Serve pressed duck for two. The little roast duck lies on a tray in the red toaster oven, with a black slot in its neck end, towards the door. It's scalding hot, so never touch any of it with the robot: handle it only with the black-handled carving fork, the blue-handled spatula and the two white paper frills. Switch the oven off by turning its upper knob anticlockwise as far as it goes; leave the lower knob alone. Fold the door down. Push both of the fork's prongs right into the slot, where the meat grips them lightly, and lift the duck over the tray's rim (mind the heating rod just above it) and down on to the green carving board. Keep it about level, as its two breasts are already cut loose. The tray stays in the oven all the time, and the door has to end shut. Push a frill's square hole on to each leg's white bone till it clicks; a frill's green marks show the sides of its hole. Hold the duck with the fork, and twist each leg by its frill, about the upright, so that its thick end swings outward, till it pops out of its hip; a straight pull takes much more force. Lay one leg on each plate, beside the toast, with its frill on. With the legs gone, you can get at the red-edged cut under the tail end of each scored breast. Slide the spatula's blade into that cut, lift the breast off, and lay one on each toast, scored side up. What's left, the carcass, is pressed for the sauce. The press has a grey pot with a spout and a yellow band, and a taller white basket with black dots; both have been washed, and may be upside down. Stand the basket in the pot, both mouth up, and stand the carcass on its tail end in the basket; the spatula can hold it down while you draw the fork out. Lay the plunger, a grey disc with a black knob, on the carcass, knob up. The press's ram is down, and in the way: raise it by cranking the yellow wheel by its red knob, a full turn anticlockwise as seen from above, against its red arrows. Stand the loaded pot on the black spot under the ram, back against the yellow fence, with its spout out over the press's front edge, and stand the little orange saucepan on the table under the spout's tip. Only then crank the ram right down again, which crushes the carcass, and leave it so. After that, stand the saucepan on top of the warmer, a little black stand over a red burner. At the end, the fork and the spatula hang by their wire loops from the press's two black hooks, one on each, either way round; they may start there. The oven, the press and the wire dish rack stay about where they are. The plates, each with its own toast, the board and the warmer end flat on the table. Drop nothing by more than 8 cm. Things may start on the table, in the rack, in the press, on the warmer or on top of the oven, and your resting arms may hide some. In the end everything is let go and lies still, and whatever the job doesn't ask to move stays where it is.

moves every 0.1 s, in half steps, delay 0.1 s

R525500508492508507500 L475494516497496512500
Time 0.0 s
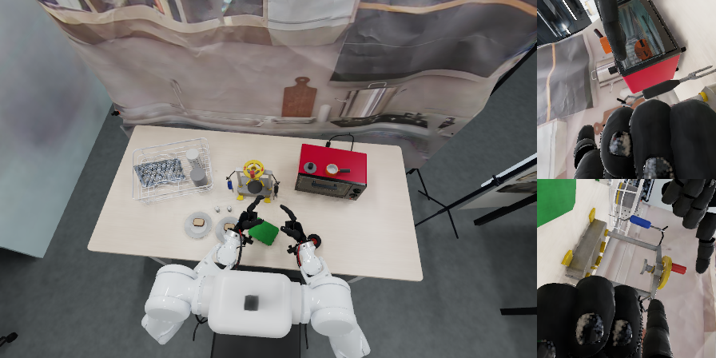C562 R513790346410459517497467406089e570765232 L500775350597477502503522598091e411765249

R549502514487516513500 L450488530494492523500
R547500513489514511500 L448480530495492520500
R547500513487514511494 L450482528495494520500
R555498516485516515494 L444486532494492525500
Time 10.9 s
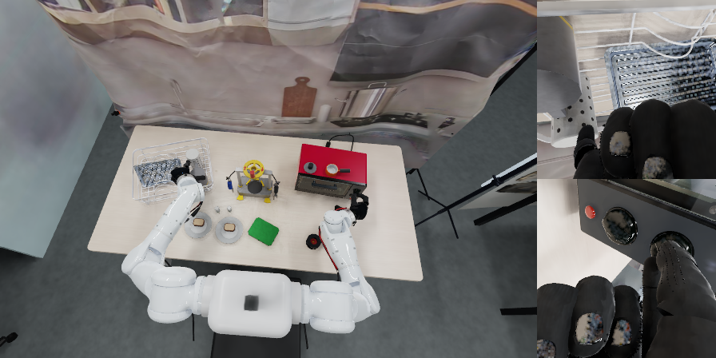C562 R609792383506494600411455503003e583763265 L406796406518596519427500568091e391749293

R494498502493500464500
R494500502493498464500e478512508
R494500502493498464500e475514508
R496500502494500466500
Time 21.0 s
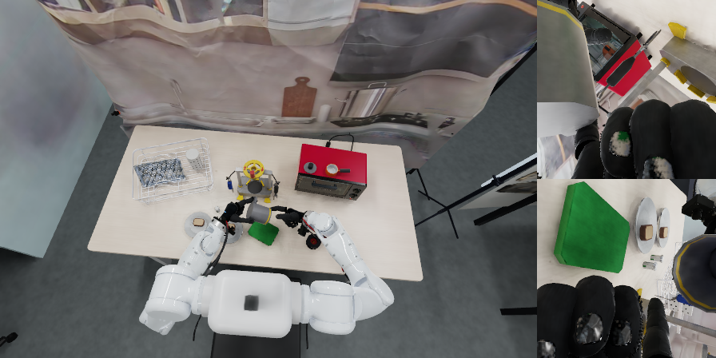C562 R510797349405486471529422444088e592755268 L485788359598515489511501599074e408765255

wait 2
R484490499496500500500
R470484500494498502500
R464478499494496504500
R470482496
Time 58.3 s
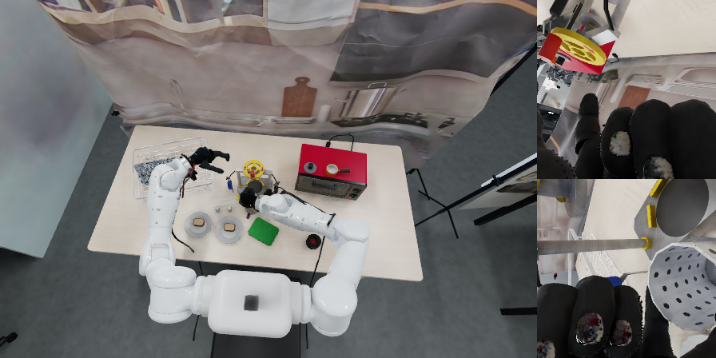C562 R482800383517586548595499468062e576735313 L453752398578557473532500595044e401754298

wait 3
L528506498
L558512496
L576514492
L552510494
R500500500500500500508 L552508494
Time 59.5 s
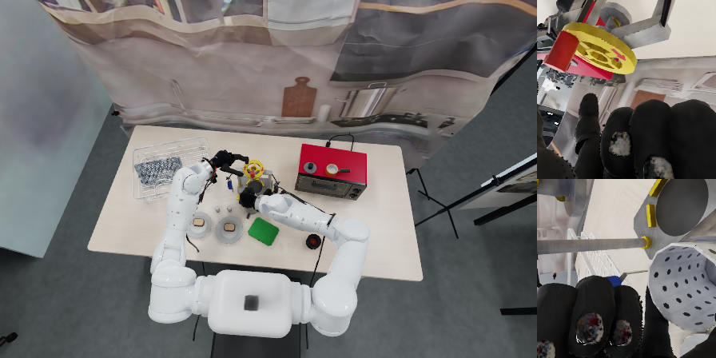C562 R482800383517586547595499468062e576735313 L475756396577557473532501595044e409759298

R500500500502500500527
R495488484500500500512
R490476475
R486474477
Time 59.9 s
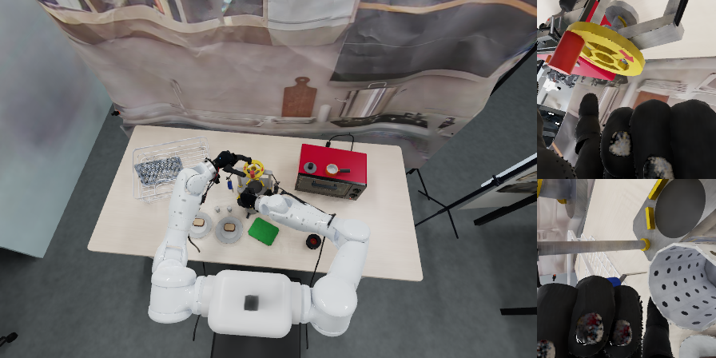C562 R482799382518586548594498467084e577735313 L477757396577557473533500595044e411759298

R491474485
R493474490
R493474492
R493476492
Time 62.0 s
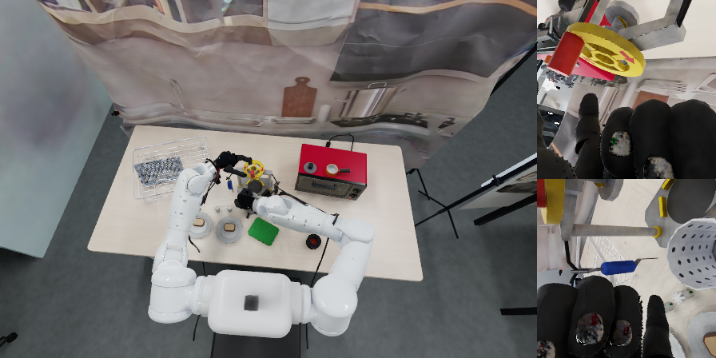C562 R480790377518586548595499468084e579733313 L478758396577557474532500595043e411760297

L522514492
L516510495
L514508495
L514508495
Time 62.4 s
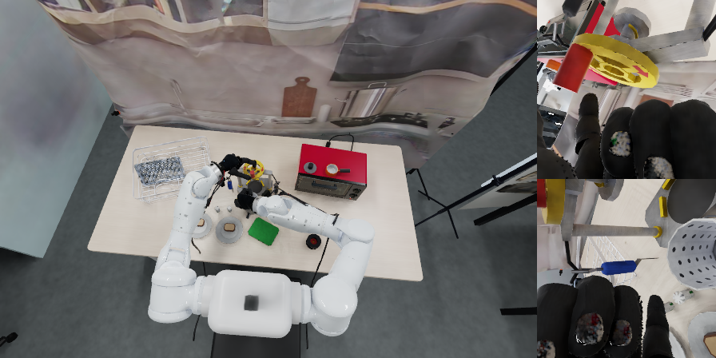C562 R480790377517586548595499468084e579733313 L482760394577557473532500595043e413761296

L514508495
L512508497
L512508497
L506506498
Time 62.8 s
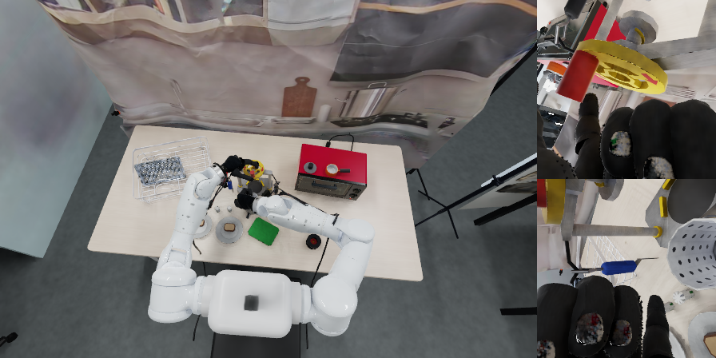C562 R480790377517586548595499468084e579733313 L485762394577557473532500595043e414762296

L502504498500500500460
L500500500500500500460
L500500500500500500487
L500500500500500500487
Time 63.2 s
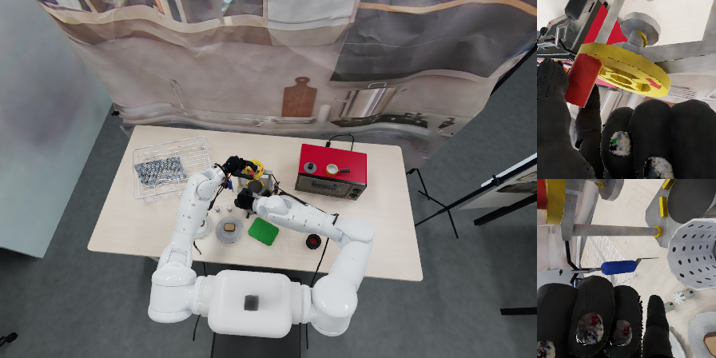C562 R480790377517586548595499468084e579733313 L485762393578557473532500595016e414762295

L500500500500500500487
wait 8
R528488502502504498500 L510502501
R556476502504510496500 L522504500
R570470503506514494500 L528504502
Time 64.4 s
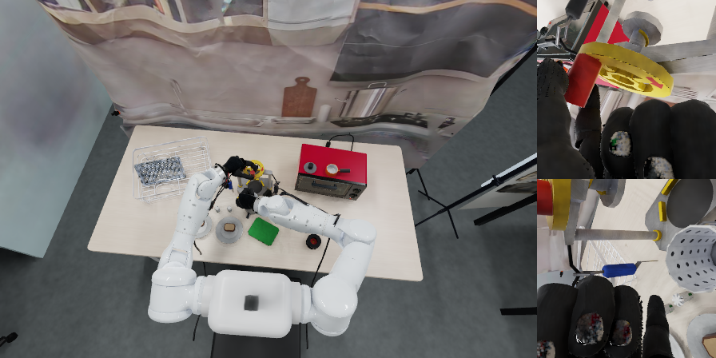C562 R484789378519585548594498466084e582732312 L487762393578557473533500595016e415762296

R564472499506514496493 L527504506
R566474499504514496493 L525504510
R566476501504514496500 L525504512
R568478501506514496494 L521504517
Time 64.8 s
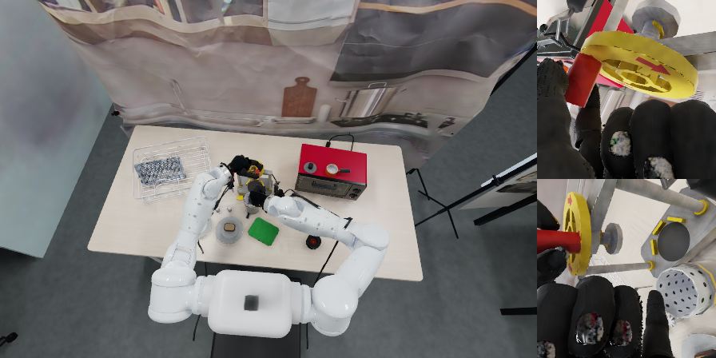C562 R498783379528583549590496456079e590729306 L492762395578557474532500595016e418762298

R568480501504516496493 L519504519
R568480501504516496500 L518504521
R568482499504516496494 L512504523
R570486499504518496494 L508504525
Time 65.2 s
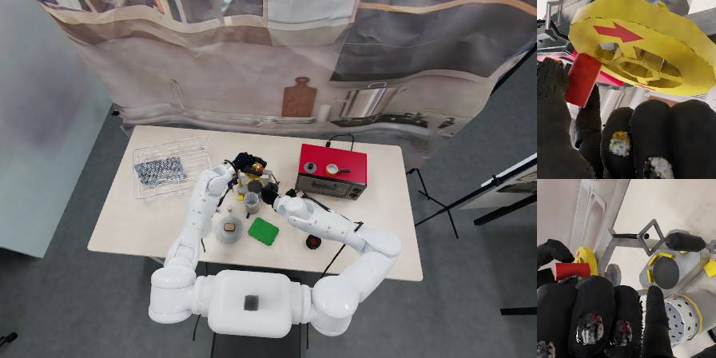C562 R512779380536580548584495446070e597727300 L496762399578557474532500595016e421761301

R570488499504518498500 L506504528
R568490499502518498493 L502504528
R570492501502520498493 L498504528
R570492501504520500500 L496504528
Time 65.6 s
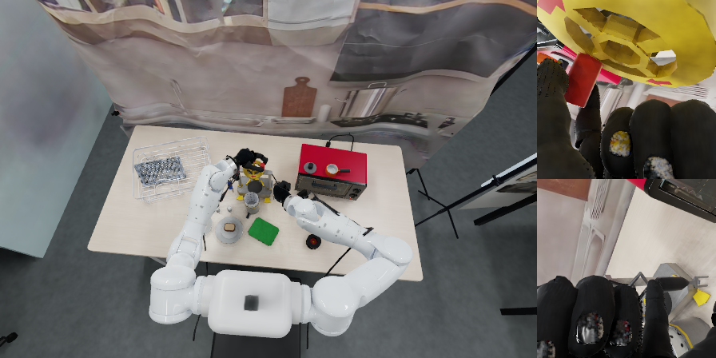C562 R525776380543578545577495436061e602724295 L497762403578557473533500595016e423759305

R572496499502520500494 L490504527
R572498499502520500493 L486504525
R572496501502520500500 L484504523
R572500501502522500500 L480504522
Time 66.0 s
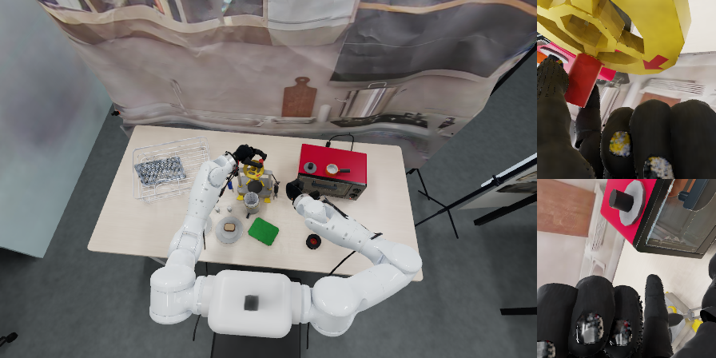C562 R542775381551576540565496424051e606722288 L495762409578557473533500594016e424756310

R572502501502522500500 L477504520
R572506501502522502500 L473504520
R574508503502524502500 L469504514
R578510502500526502500 L467504510
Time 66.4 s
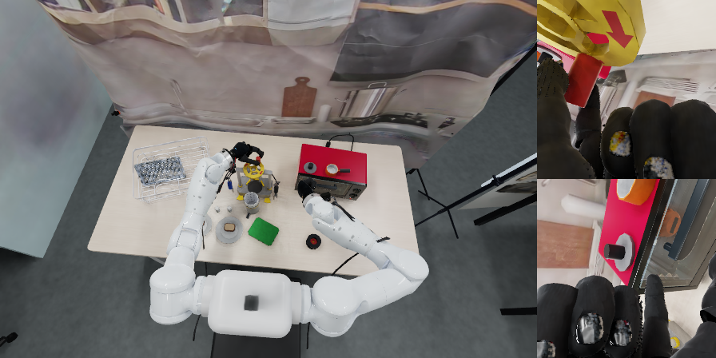C562 R556774382555576534553499415051e609721282 L492762412578557473533499594016e423754312

R578510502500524502500 L467504508
R550508502500514500500 L462504501
R522506498 L458504495
R504504498 L459504485
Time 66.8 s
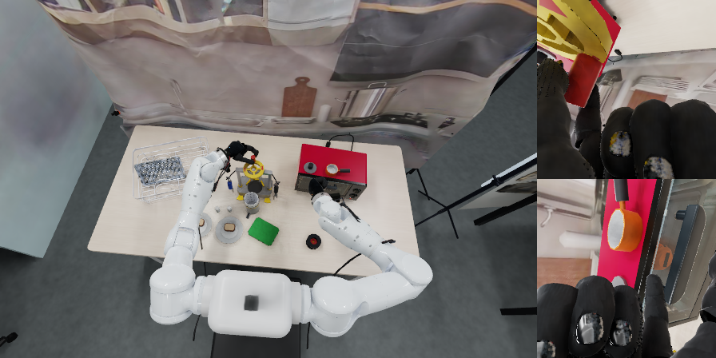C562 R567775383558576527542500409051e610720280 L485762413578557474533500595016e420753312

R504504498 L462504479
R504504498 L468504470
R504504498 L475504464
R504504498 L485504461
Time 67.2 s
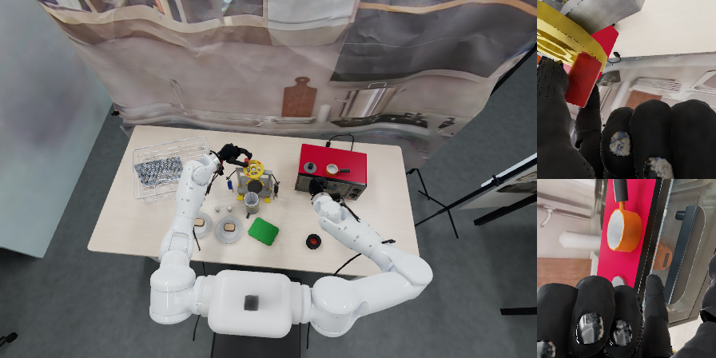C562 R567775383558576527542500409051e610720279 L478762409578557474532500595016e416755307

R504502498 L491504459
R502502500 L501504458
L509504457
L517504461
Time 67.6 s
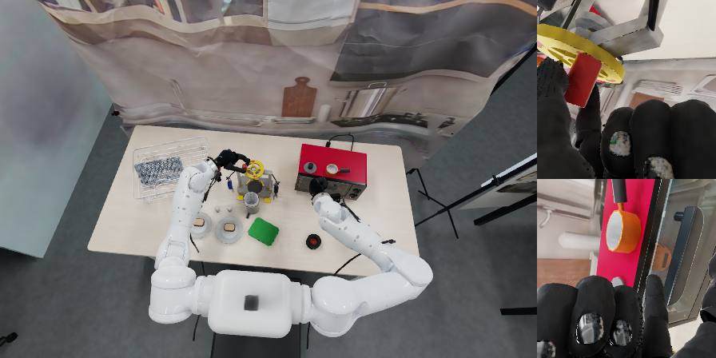C562 R567776382558577527542500409051e610720279 L477762402578557474532500595016e413758301

L523504464e490510475
L530504472e495506482
L536504475
L541504487
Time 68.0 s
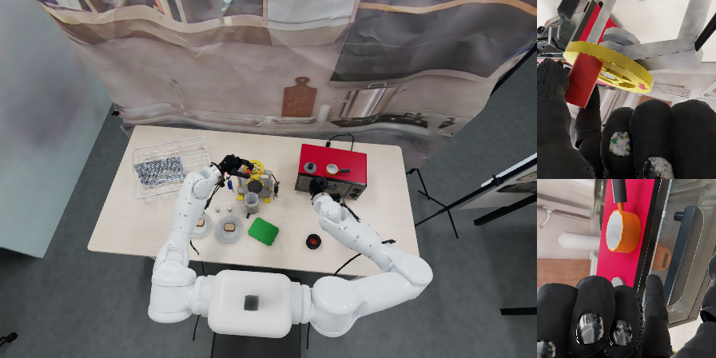C562 R567776382558577527542500409051e610720279 L482762395578557474532500595016e412761296

L544504493
L540504505
L537504511
L532504520
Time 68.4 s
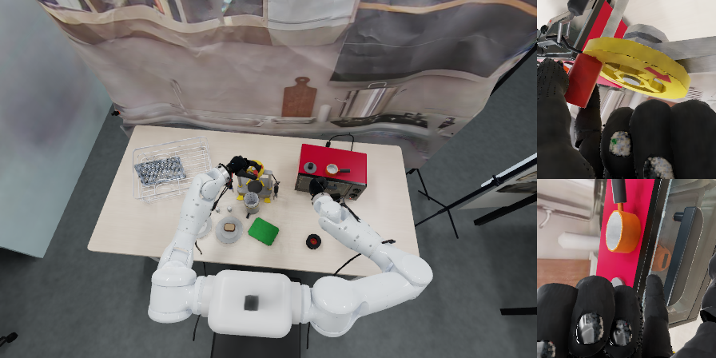C562 R567776382559577527542500409051e610720279 L491762394578557474532500595016e416762297

L526504524
L513502517500500500514
L502502506500500500509
L500502502500500502526
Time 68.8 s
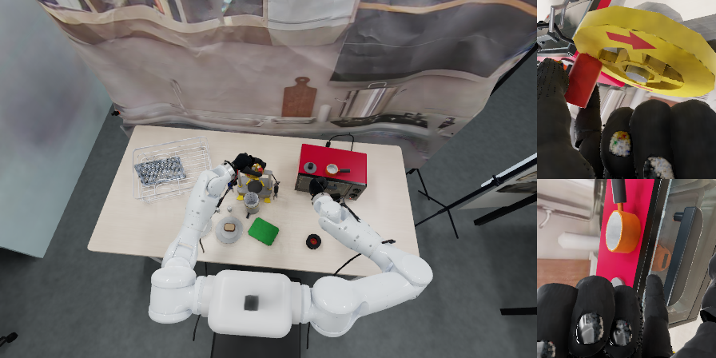C562 R567776382559577527542500409051e610720279 L495762397578557473533500595018e419761300

L500500502500500502520
L486486505500500500511
L476478508
L471474512
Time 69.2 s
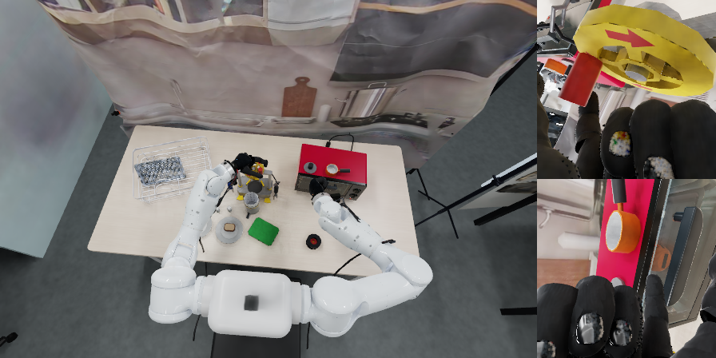C562 R567776382559577527542500409051e610720279 L495762397577557473533500594038e419760301

L482482507
L486486505
L486486505
L484484507
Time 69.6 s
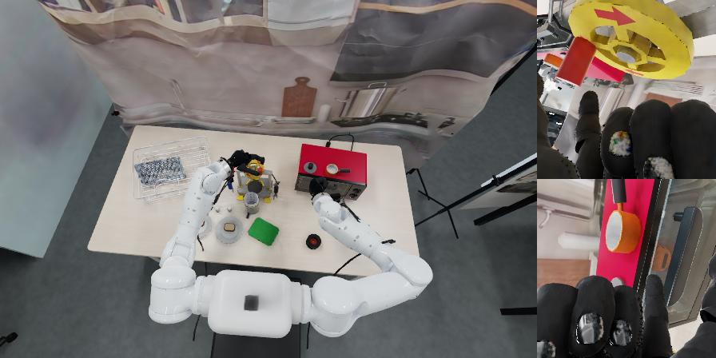C562 R567776382559577527542500409051e610720279 L491758399577557473533500594039e417759302

L486486507
L486488505
L484488505
L486488505
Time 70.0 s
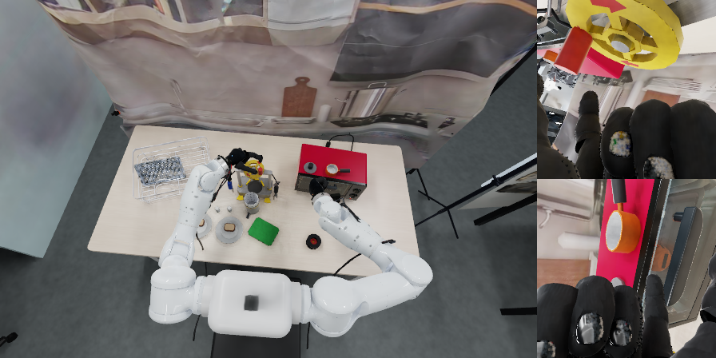C562 R567776382559577527542500409051e610720279 L489756399577557473533500594039e416758303

L490490505
L494496502
L496498500
hold
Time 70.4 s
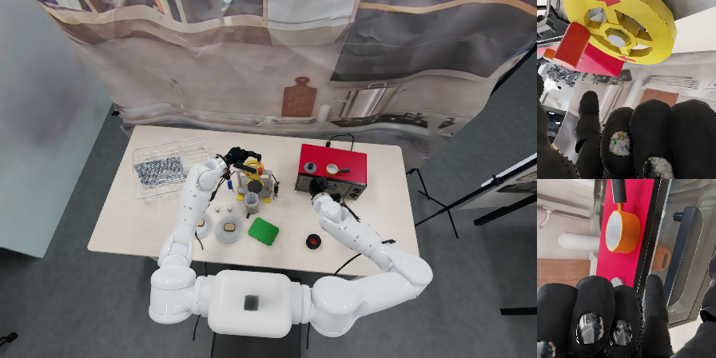C562 R567776382559577527542500409051e610720279 L488755400577557473533500594039e416758303

L496498502
L496500502
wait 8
R502504502
R506508504
R506508504
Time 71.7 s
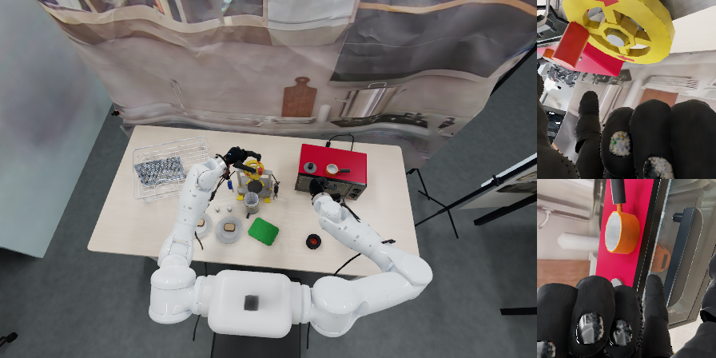C562 R568776383559577526541500409051e610720280 L487755400577557473533500595039e415758303

R504510506
R504512506
R504512504
R502510502
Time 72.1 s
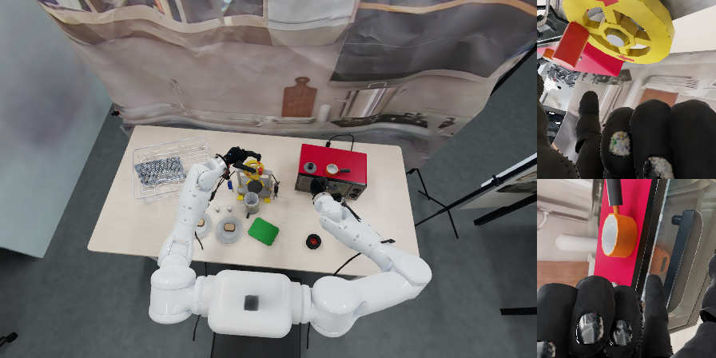C562 R569778384559576526541500409051e610721280 L487755400577557473533500595039e415758303

R500512500
R498514498
R498516498
R498514500
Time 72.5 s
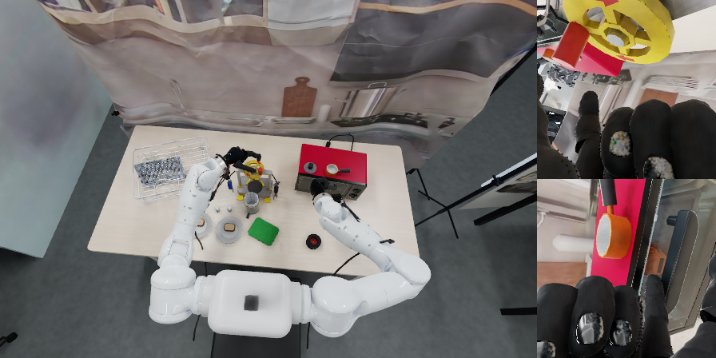C562 R569780384559576526541500409051e610721280 L487755400577557473533500595039e415758303

R500514500
R500516498
R500500500
R500500500500500500500
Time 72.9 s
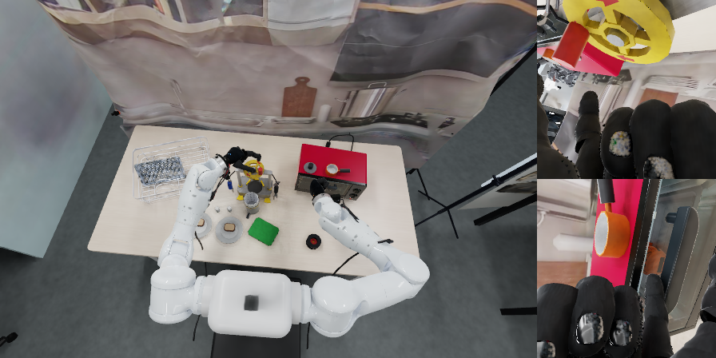C562 R569781384559576527542501409051e610722280 L487755400577557473533500595039e415758303

R500500500
hold
hold
hold
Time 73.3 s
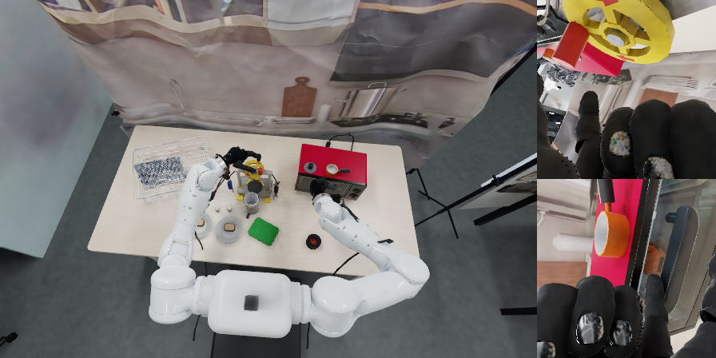C562 R569781384558576527541501409051e610722280 L487755400577557473533500595039e415758303

R500502498
R500504498498500500500
R497506482498496494500
R493510464495494490500
R488518449495490486500
R486522441495488484500
R483532435493488482500
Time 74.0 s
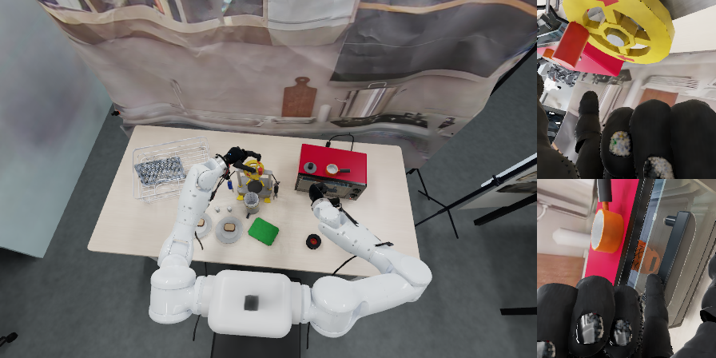C562 R569782379563571530545497411051e611721278 L487755400577557473533500595039e415758303

R483536435491488483500
R483544437491488483500
R484548441491488483500
R484558447491488483500
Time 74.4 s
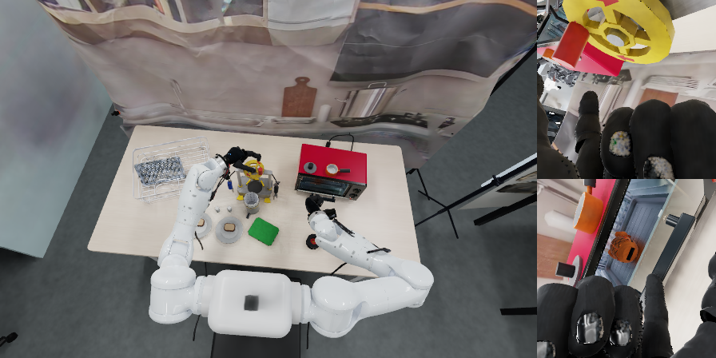C562 R566788367570563532551487415051e611722275 L487755400577557473533500595039e415758303

R487562455491488481500
R487566465491490481500
R492564475493492482500
R497542486495494488500
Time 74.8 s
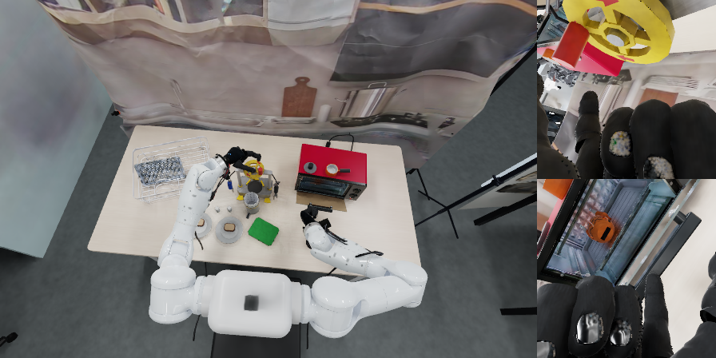C562 R564800359576555535555475420050e610726275 L487755400577557473533500595039e415758303

R500534496495496490500
R500534498497496490500
R498534496497496490500
R500526496495498492500
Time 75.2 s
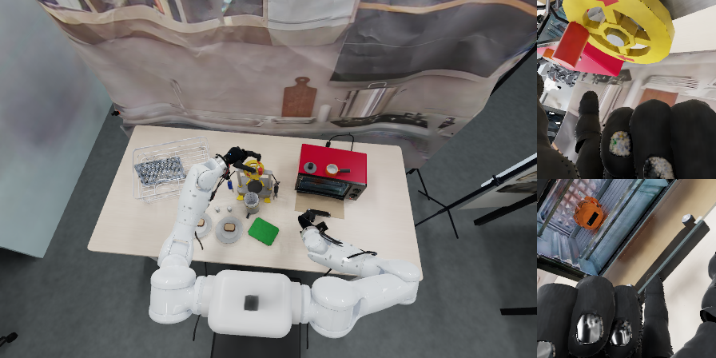C562 R563807358579550536555469423050e608730277 L487755400577557473533500595039e415758303

R500522498498498494500
R500518500498498494500
R500518500498498494500
R498514500
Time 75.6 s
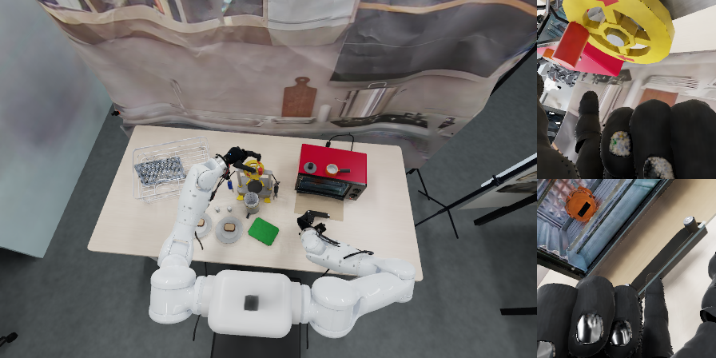C562 R563811358580547536555465424050e606732279 L487755400577557473533500595039e415758303

R500516500498498496500
R500516500498498494500
R500510500
R500504500
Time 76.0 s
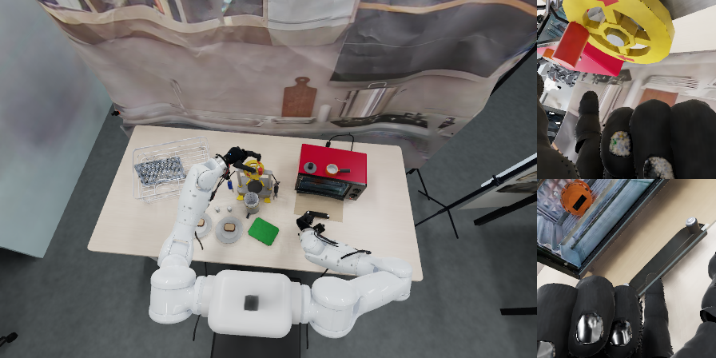C562 R563814358581545537555462425050e605734280 L487755400577557473533500595039e415758303

hold
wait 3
R495500480
R491498459
R487468455
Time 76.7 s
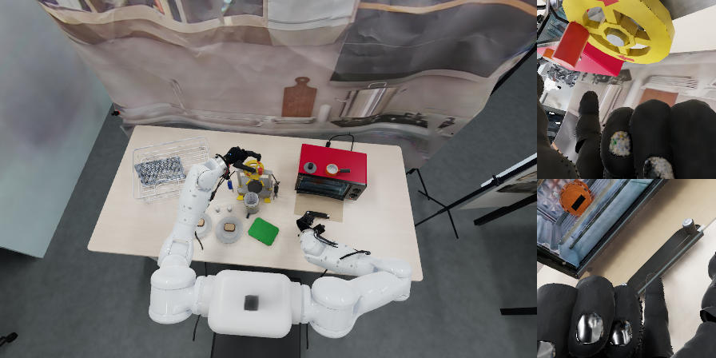C562 R563814356582544537554462425050e605733279 L487755400577557473533500595039e415758303

R486436467
R466436500501488510500
R444452524503476516500
R452468526503480512500
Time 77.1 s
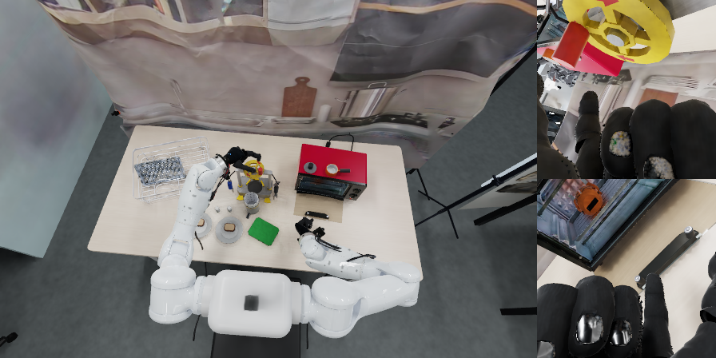C562 R559806352578547541560463429050e608730276 L487755400577557473533500595039e415758303

R452476528503480510500
R440478534501476514500
R450482530501480512500
R454482531503480512500
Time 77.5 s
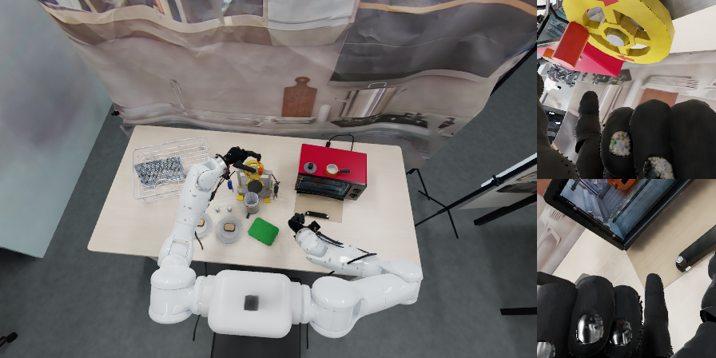C562 R548802357566553552573469439050e608728278 L487755400577557473533500595039e415758303

R446482534503476514500
R456482531503480510500
R456482533501480510496
R447482538501476514500
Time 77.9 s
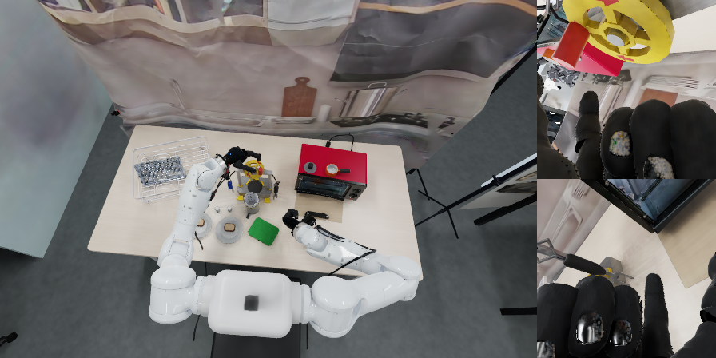C562 R538799363553558562584476451050e608728280 L487755400577557473533500595039e415758303

R454480535503480512500
R456482533503482510500
R446482536503476512500
R454482531503480510500
